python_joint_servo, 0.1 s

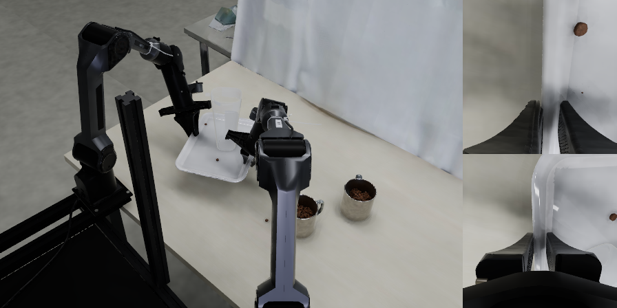R joints 29 124 -95 14 50 12, 320 72 81, 5 32 -95, -44 86 27, 13. L joints 12 104 -58 -29 62 5, 290 268 83, -6 -45 -89, 43 -82 38, 12. Camera -374 -539 967, 52 51 -68, 70 -71 0
right.servo_j([0.505, 2.159, -1.657, 0.236, 0.881, 0.212])
right.gripper.move(0.013)
left.servo_j([0.216, 1.811, -1.012, -0.508, 1.082, 0.089])
left.gripper.move(0.012)

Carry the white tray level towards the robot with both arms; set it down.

right.servo_j([0.498, 2.006, -1.449, 0.241, 0.829, 0.179])
right.gripper.move(0.000)
left.servo_j([0.134, 1.691, -0.907, -0.531, 1.067, 0.012])
left.gripper.move(0.000)
